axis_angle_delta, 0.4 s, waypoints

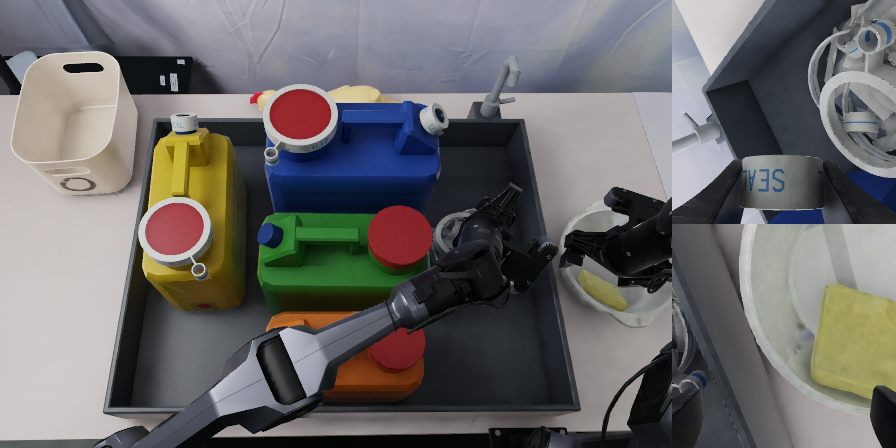R 280 -409 140, 8 7 -99, -33 -94 -9, 90. L 346 -228 189, 64 -34 -69, -53 46 -71, 39. Camera 2 23 920, 42 -2 -91, -2 -100 1

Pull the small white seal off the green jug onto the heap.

right position: 0.1 -3.6 -1.8; rotation: -0.33 0.29 -0.90 8.4; gripper: 9.0
left position: 1.1 -0.3 -4.4; rotation: 0.79 -0.47 -0.38 3.4; gripper: 0.0
